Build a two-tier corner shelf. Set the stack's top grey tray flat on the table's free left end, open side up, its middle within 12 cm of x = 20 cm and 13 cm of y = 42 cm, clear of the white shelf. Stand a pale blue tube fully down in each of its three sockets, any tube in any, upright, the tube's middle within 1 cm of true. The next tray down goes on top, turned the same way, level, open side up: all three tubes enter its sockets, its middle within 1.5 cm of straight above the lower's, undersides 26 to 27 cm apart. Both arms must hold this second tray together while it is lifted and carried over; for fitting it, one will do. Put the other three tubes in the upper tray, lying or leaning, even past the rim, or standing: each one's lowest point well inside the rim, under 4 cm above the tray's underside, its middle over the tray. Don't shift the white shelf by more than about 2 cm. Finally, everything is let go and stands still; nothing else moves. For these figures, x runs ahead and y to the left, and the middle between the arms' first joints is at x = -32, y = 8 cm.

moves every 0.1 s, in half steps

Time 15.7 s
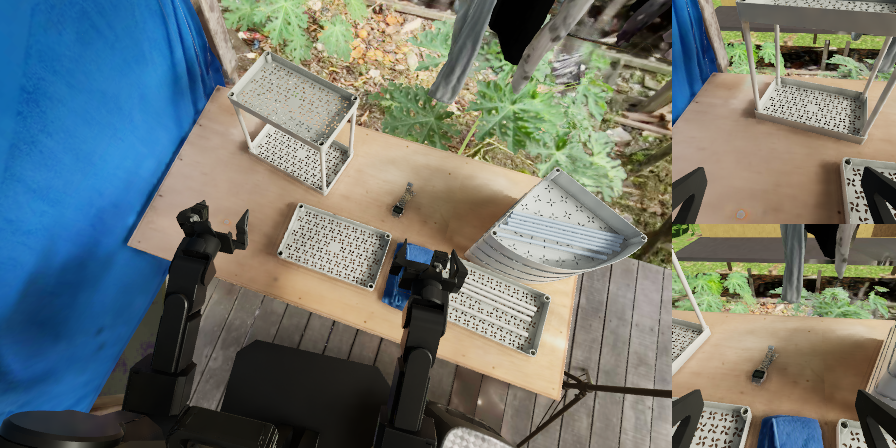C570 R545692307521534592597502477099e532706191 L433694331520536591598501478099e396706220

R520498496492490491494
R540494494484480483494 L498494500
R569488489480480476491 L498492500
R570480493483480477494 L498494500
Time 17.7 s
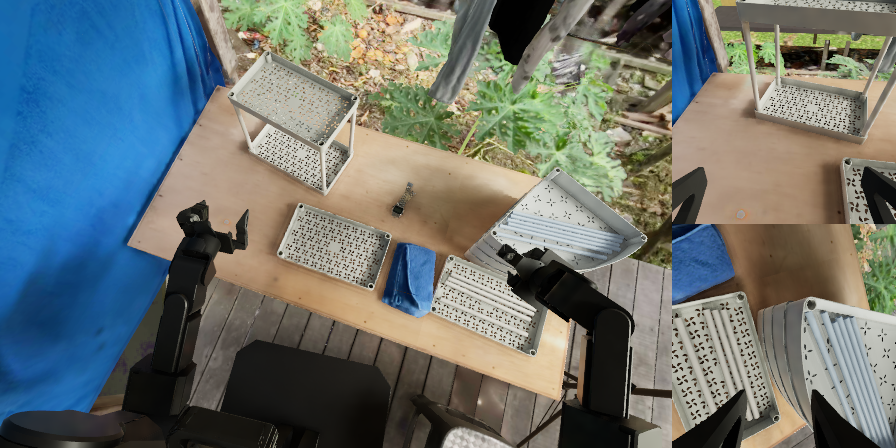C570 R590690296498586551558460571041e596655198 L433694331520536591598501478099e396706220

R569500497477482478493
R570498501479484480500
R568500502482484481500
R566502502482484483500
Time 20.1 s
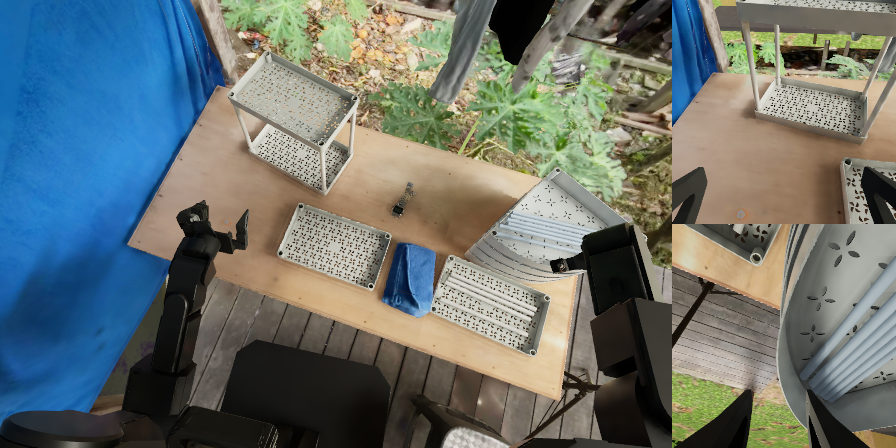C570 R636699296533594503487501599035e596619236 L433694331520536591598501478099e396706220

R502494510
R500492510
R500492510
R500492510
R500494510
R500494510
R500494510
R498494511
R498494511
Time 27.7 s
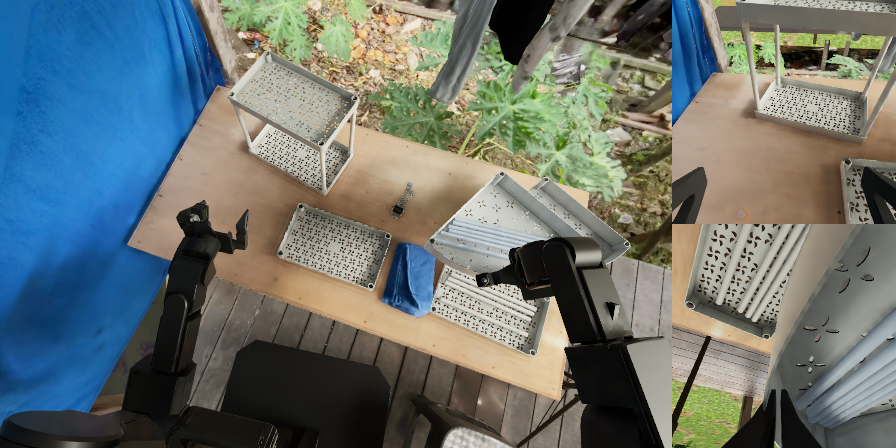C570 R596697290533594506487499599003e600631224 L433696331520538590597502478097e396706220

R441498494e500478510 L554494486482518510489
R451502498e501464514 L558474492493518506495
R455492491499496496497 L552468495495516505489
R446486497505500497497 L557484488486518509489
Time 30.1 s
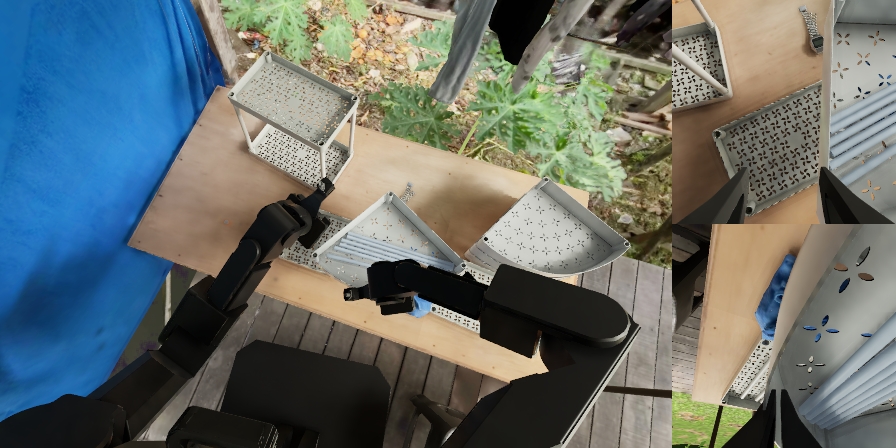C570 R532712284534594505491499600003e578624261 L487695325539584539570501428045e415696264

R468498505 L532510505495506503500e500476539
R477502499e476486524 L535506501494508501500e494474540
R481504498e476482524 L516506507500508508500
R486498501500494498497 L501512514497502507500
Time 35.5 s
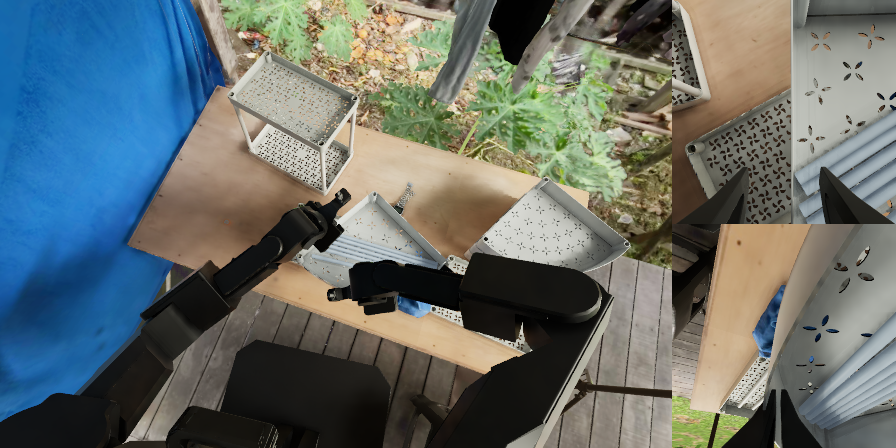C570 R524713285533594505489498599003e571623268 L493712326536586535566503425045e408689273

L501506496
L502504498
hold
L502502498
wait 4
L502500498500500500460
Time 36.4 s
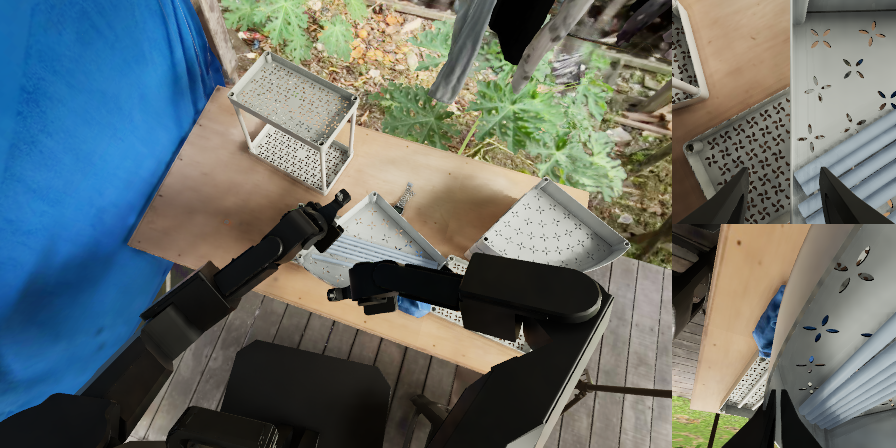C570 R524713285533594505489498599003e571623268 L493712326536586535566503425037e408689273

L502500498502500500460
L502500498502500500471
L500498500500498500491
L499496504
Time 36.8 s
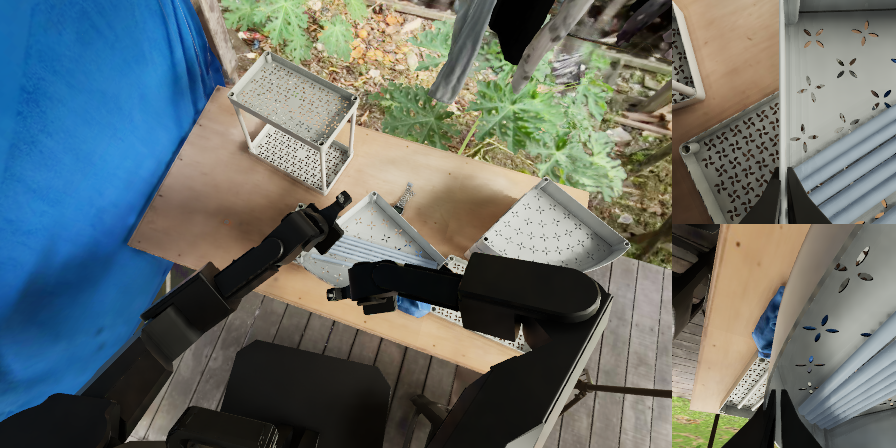C570 R524713285533594506489498599003e571623268 L494713325537586535565503424003e408689273

L498496502
L498496502
L498496502
L498496502
L498496502
L500496502
L501496504
hold
L499498504
L499498504
R502500500500500500540
R502500500500500500540
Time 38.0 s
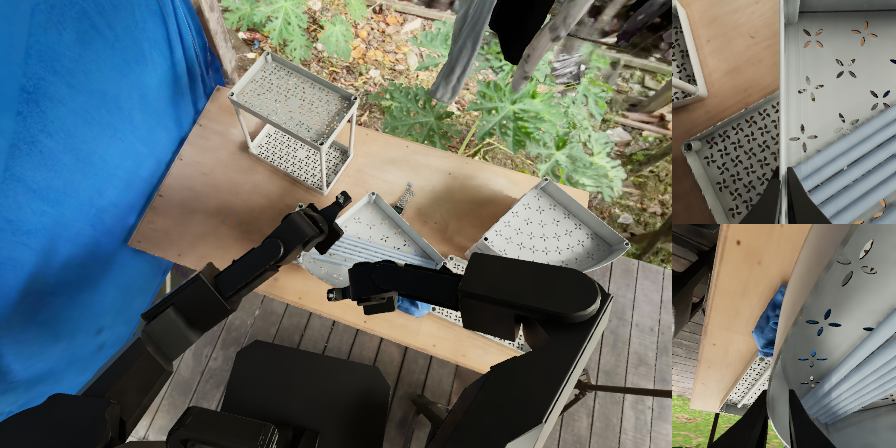C570 R524713285534594506489498599023e571623268 L493713325536587535566503425003e408689273

R500500500500500500532
R500500500500500500511 L502494500
L502496502
L502496502
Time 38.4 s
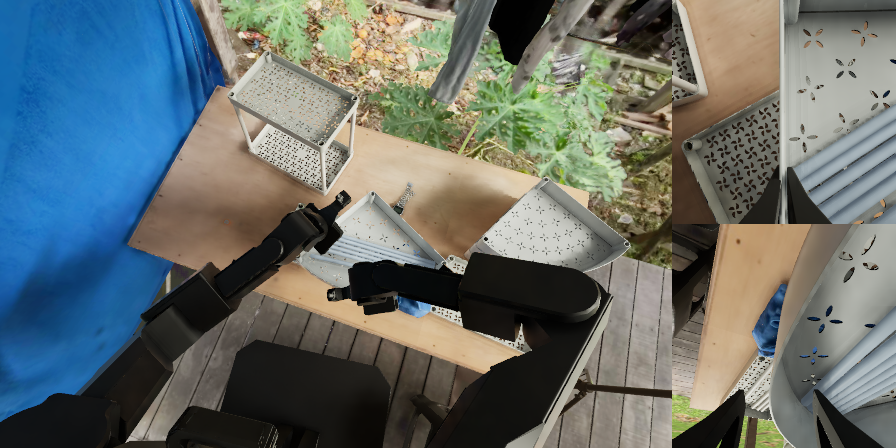C570 R524713285534594506489498599044e571622268 L493713325535587535566503425003e408689273

hold
L502496500
R498474500 L502496500
R500446500
R498428502
R502428502
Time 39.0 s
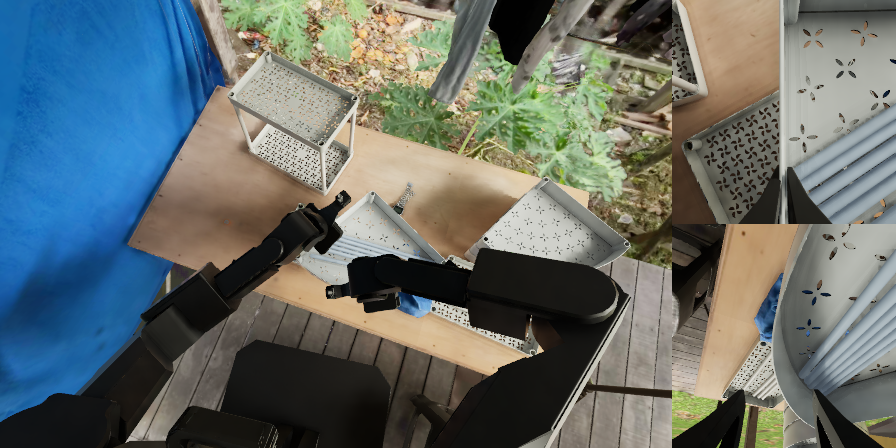C570 R524703285534594505489498599044e572616267 L493713325535587535566503425003e408689273

R483454506503504516508e509452492 L495500503e488490511
R464476514506508529508e509470492 L489500504e480488512
R467484515504508528511 L469504509
R464488512502508530508 L458500515
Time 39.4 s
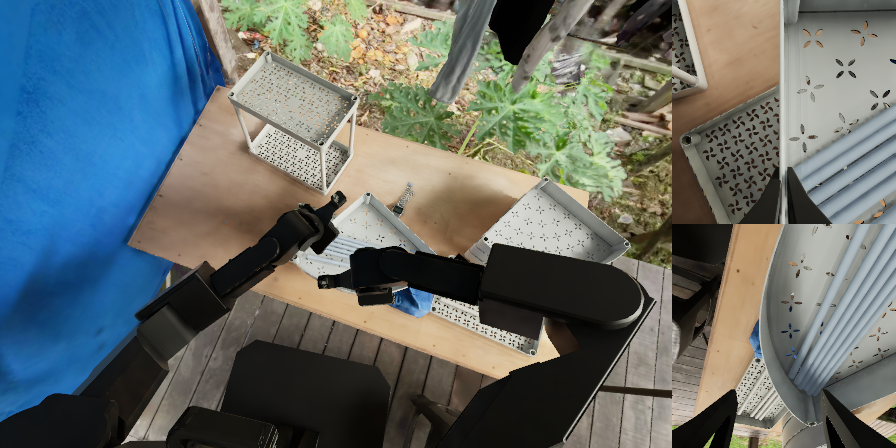C570 R517696288517598508493493599056e574610266 L490715326535587534567502426003e404688273

R463484516505510532511 L443498519502500500497
R462486514503510532508 L432498519
R480498504500506518500 L452498514
R484500503501506514508 L451504511500500500497
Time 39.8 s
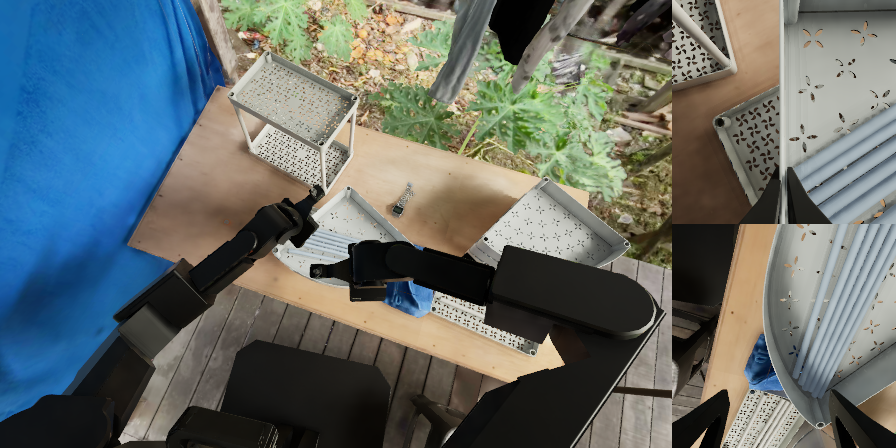C570 R509693291499599511498489599066e576610263 L479716329535587534567502426003e395686273

R477498507502508520507 L447502509e448484497
R475496509500506520500 L430504517500498500497e438480497
R475494507501506522508 L416508520
R470494513502508526508 L430506515500498498497
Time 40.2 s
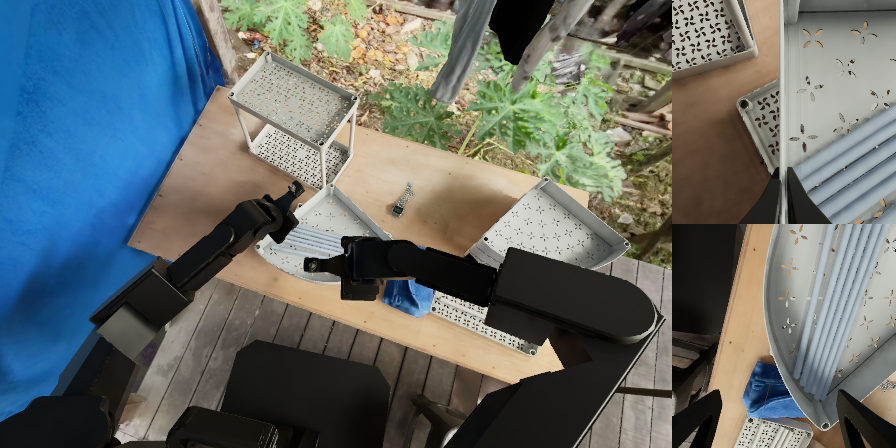C570 R503690293483598513502487599076e578612262 L467717332536587534568500426003e385683272

R472494514501510524500 L431506511
R473496516501510524508 L423508515500496502497
R471496518501510524508 L419508515500494502497
R476500522501510522500 L425506512500494500497
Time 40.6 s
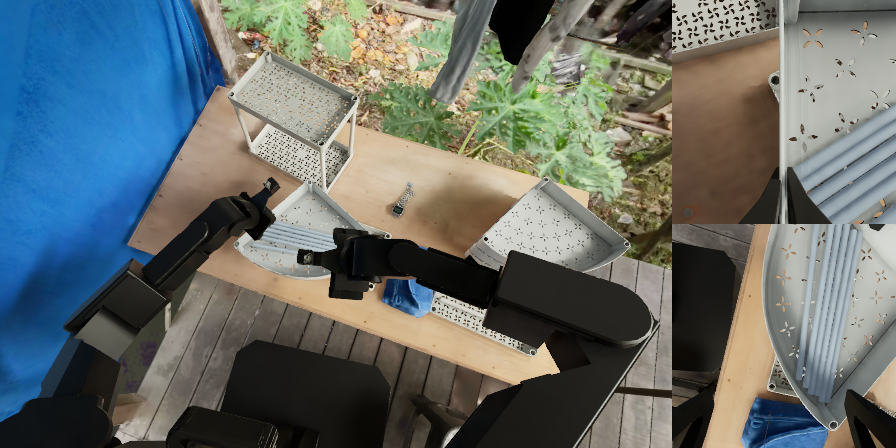C570 R495688295466593516508486599085e579616261 L453719335536587534570499428003e375681268

R476500522501510522508 L423510513500494502497
R474500524503510522507 L421512513500494502497
R472502522502508520500e501540496 L421510513498494500497
R472504522500508518507e498542498 L419512513498494502497
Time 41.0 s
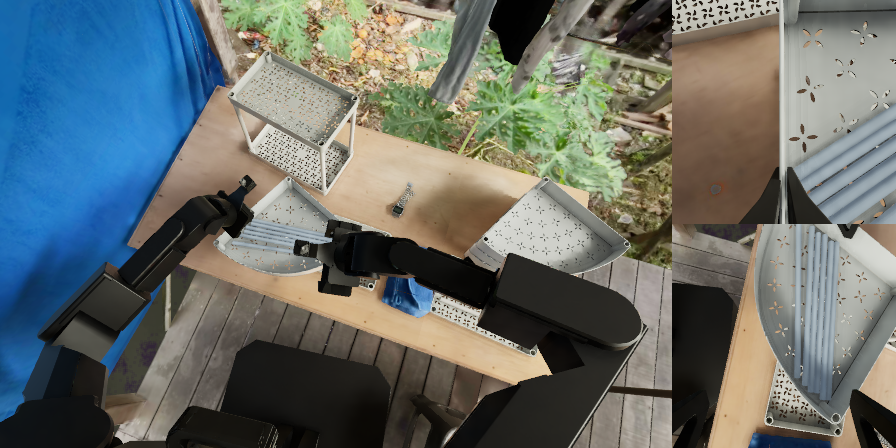C570 R488686298453586519515486598094e579621261 L440720337536586536571499430003e366677265

R469504525500508520507 L416514516501492504497
R467502526502508520500 L419514511498492502497
R463502526502506520500 L417516512498492502497
R462506525502506518500 L417516514498492502497
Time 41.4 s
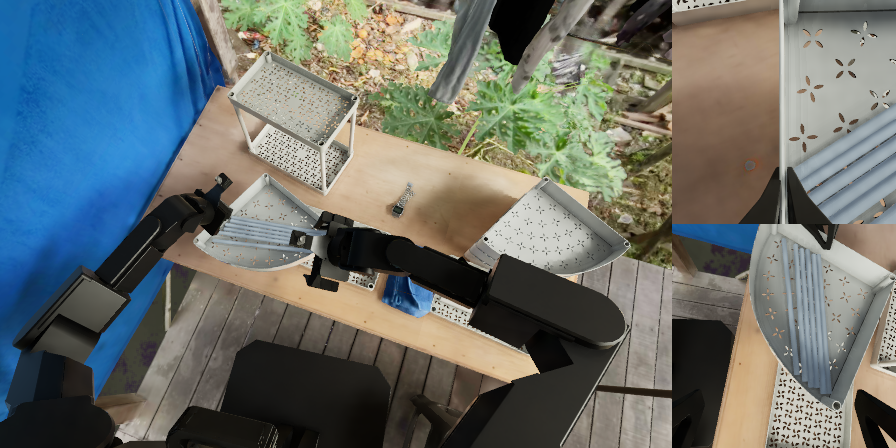C570 R482685302441578523521487597098e578626261 L426722340534586537574500433003e359674261

R465508528501506516500 L417516514498490502497
R462508525499504516500 L417516514498490502497e473488479
R465510528501506516500 L417518512498490500497
R465510528501506516500 L417518514500488500497
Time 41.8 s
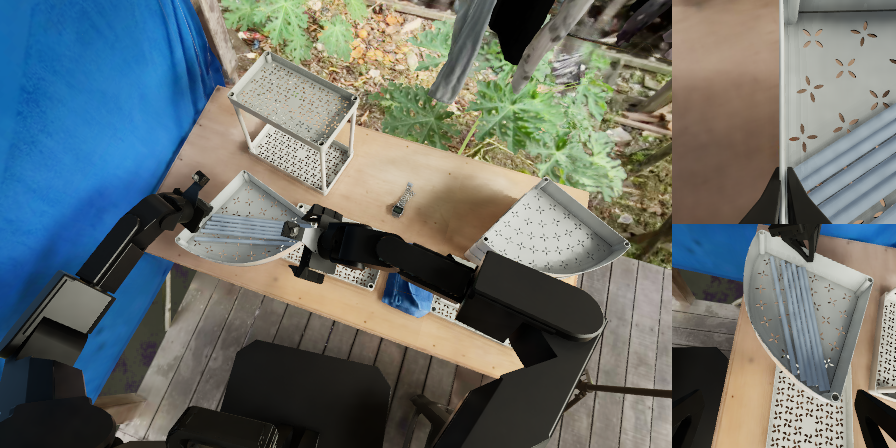C570 R474685307433569526525488596098e575631264 L412725342532586540578499438003e355671258

R461510529499506516500 L412520511498488502497
R458510534500506518500 L415520512498488502497
R456512534502506518500e470548513 L417520512498488502497
R455516536502508518500e468554511 L419520511497488503497
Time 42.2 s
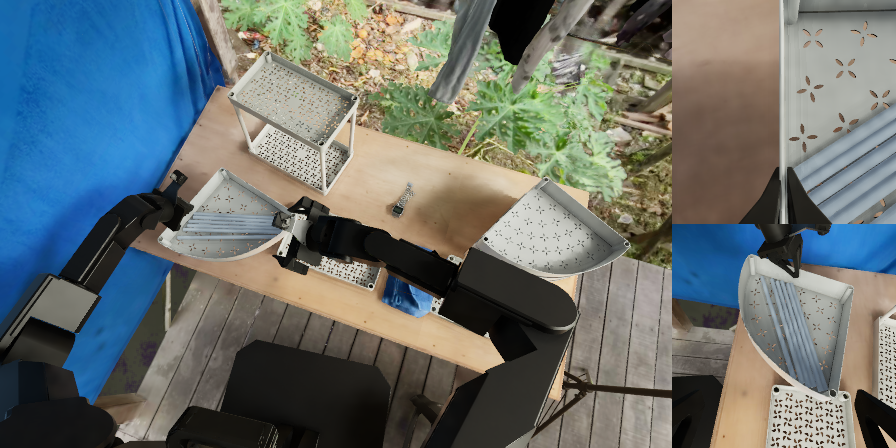C570 R466685312425559529529490595098e570637266 L398729345529586541582500443003e351668257

R449514538499508523500 L415524512497488503497
R454514534500506518500 L427520512498488502497
R454512541502508518500 L436528518498488502497
R449514546501508522500 L448534526500490500497
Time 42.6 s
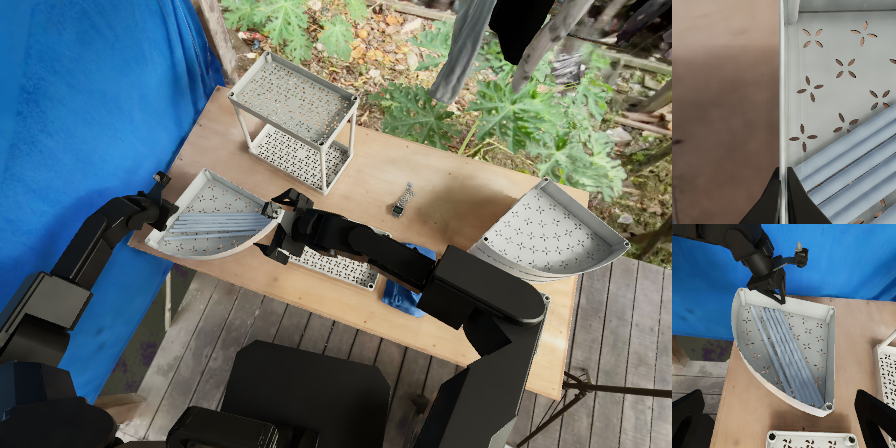C570 R455684319417546533533493594098e563644269 L385735347526587543586500449003e350667257

R458518534499506516500 L462528523500490502497
R462520533499506515500e459544507 L486532519498494500497
R461514535500508518500 L506538517500498498497
R457516538500508518500 L509536523
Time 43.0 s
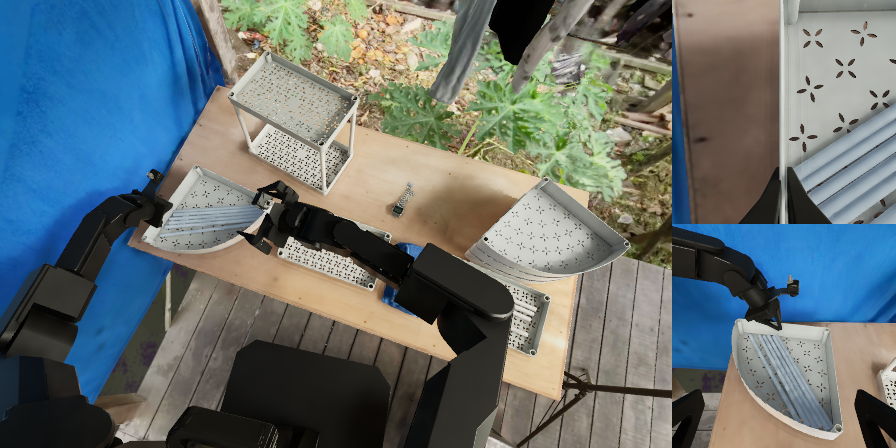C570 R447685324413534536537496593098e555651271 L380740351523586545588501453003e353668260

R474514520500504508500 L502524510498498498497
R484514520497506507500 L499510506
R484512520500506510500 L507500505
R478516519498504509500 L511496506
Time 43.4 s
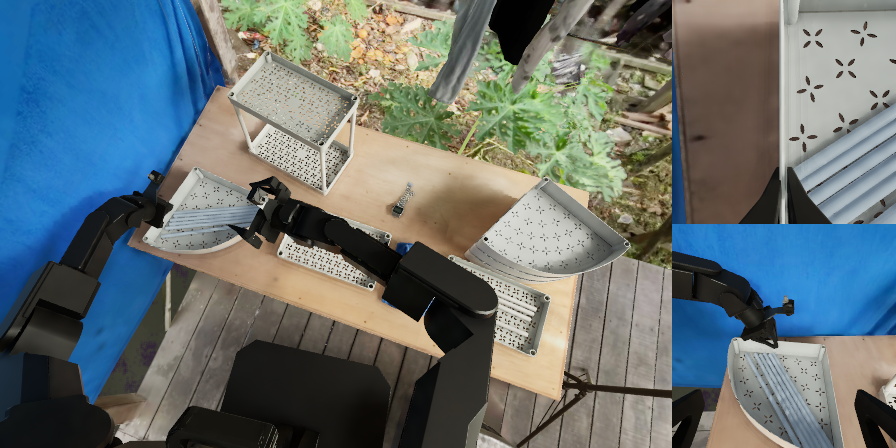C570 R443685328412528538538497592098e550653272 L379743351522587544589500454003e354668261

R478514513497502507500 L513496505
R485510516499504506500 L511496506
R488512513497504505500 L511498506
R488516511497504505500 L511498506
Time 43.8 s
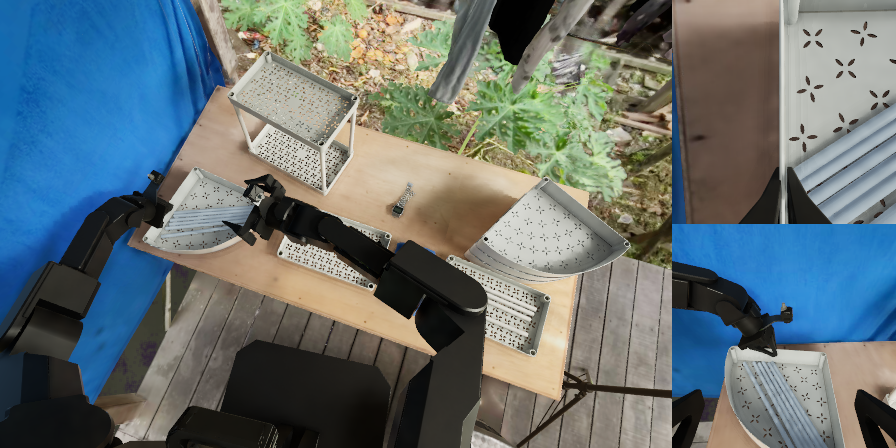C570 R440685330411524539540499592098e547655273 L379743351522587544589500454003e354668261

R486512511499502506500 L511496506
R488514509 L514496507
R493514508 L511496506
R497512503 L514496507
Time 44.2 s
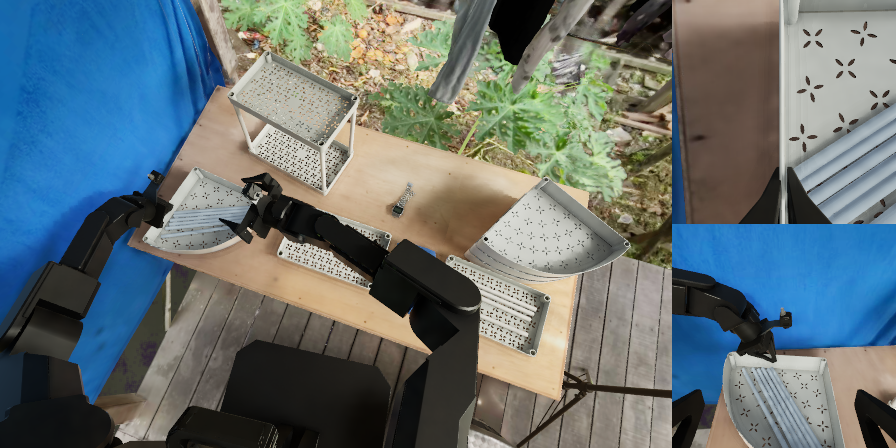C570 R438686331411522539540499592098e545655274 L379743351522587544589500454003e354668261

R496510501 L514496507
R496510501 L513496505
R496510501 L513496505
R496510501 L511498506
R496510501 L511498506
R498508500 L513496505
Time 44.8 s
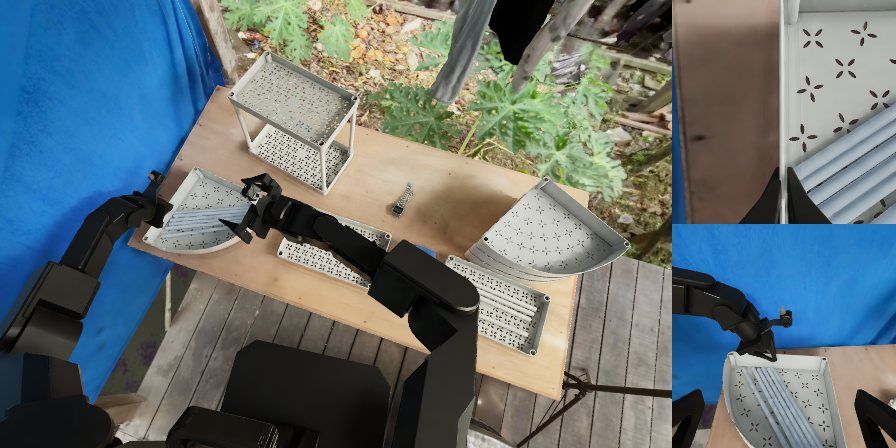C570 R438687331411523539540500592098e545656273 L379743351522587544589500454003e354668261

R500504502 L513496505
L511498506
Re499510496 L511498506
Re499510496 L511496506
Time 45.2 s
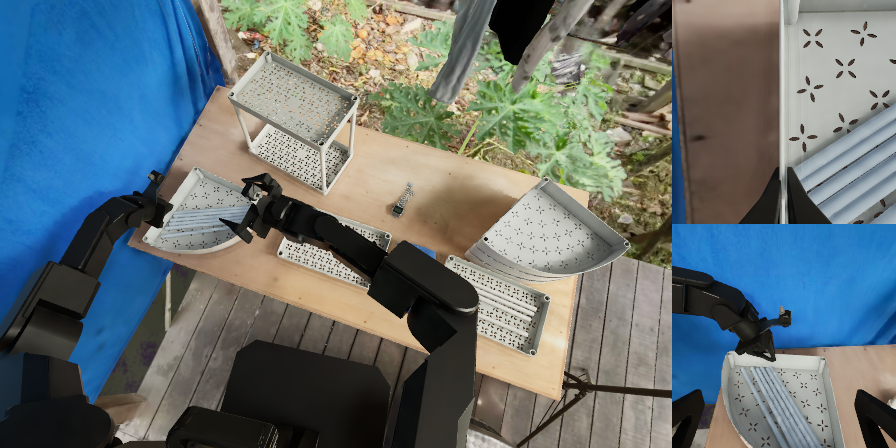C570 R438687331411522539540499592098e545657273 L379743351522587544589500454003e354668261

L513496505
L513498505
L511498506
L511498506
L513504505
L511510506
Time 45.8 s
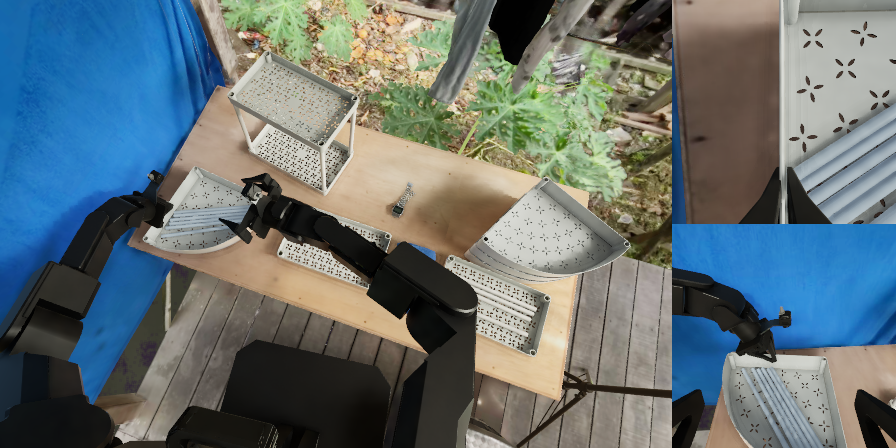C570 R438687331411522539540500592098e544657273 L379743351523587545589500455003e354668261

L513514505
L513514503
L515514503
L513514503
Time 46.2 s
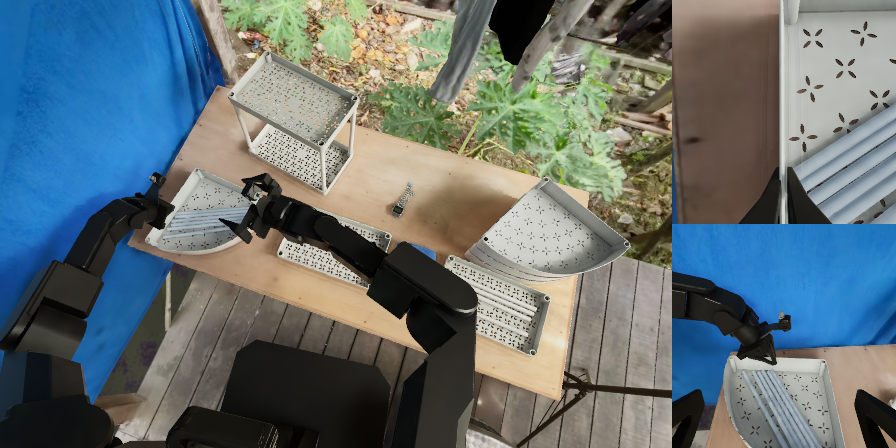C570 R438687331411522539540500592098e544657273 L379746351523586545589500455003e355669262

L513510503
L513508501
L512508499
L512508499
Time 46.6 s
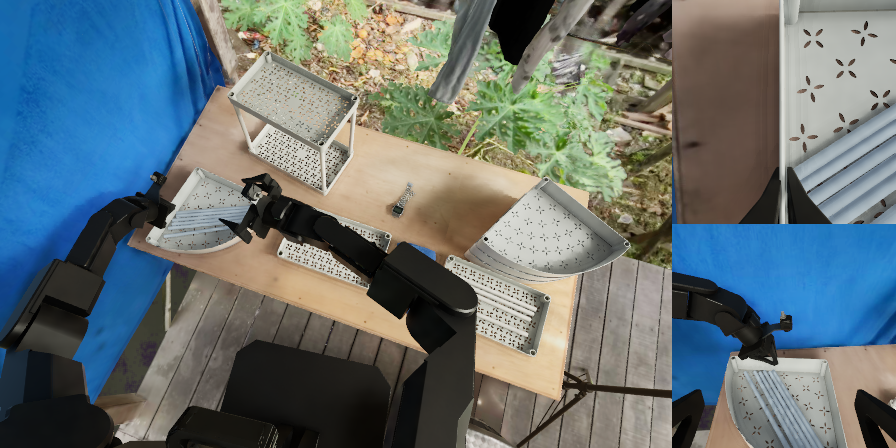C570 R438687331411522539540500592098e544657273 L379746352523586545589500455003e356669263

L510508498
L509508496
L507508494
L507508496
L507508494
L507508494
L507508494
L507506494
L507506494
L508504498
L508504498
L507506496
L507506494498502498523
L507506494498502498523
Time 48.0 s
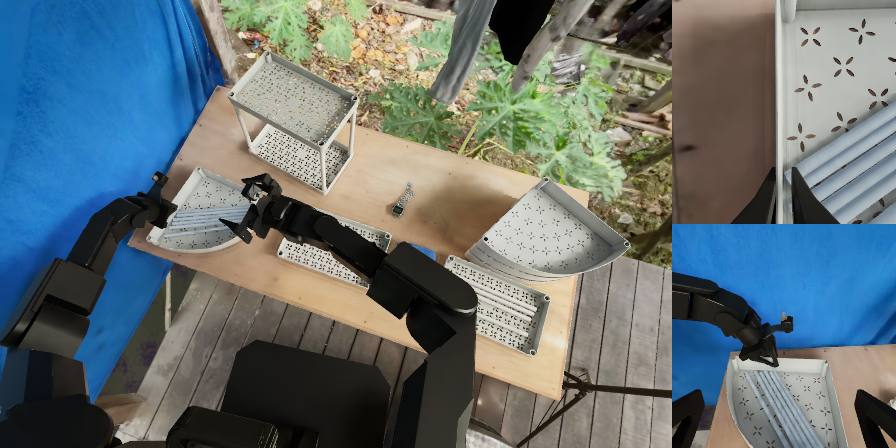C570 R438687331411522539540500592098e544657273 L380746352523586545589500454009e356669263

L503504497500500498517
L495496503
L488494503
L488494503
L488494503
L490466502
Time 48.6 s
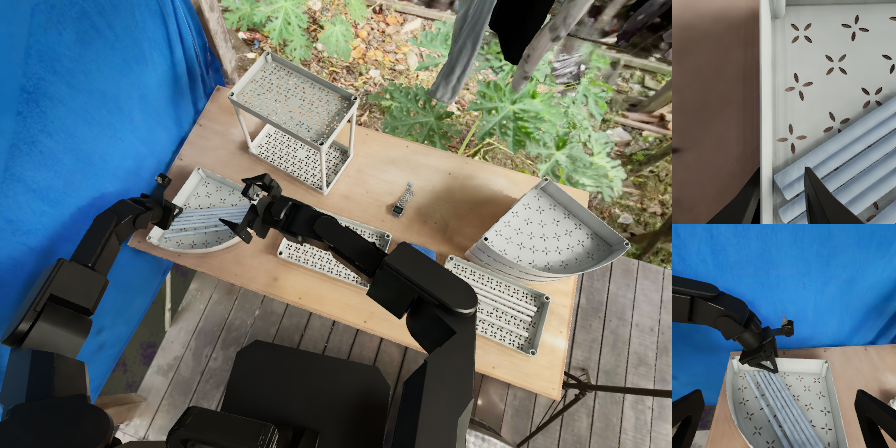C570 R438687331411522539540500592098e544657273 L382748351524587543589498453025e357669263

L490438502
L499426504505508503500
L491430504504512507500
L500454492498520511500
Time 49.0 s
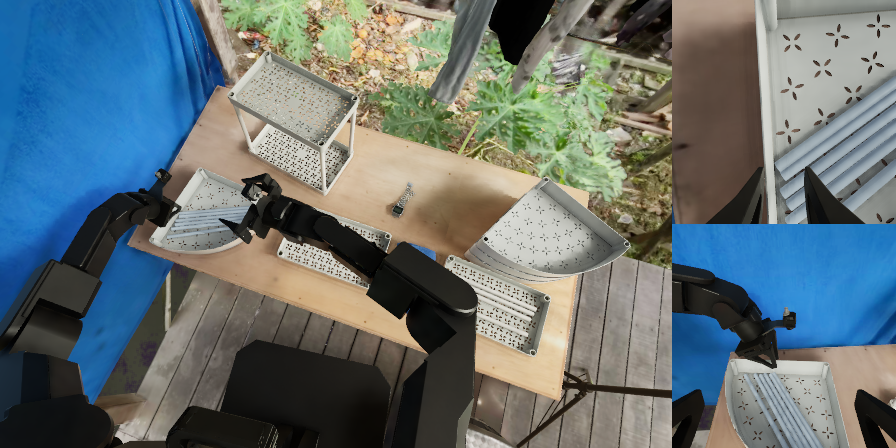C570 R438687331411522539540500592098e544657273 L384740349524589538585499448025e354667262

L514468487497528513500
L517474486496530517500
L516470490495528515500
L514470491497528515500
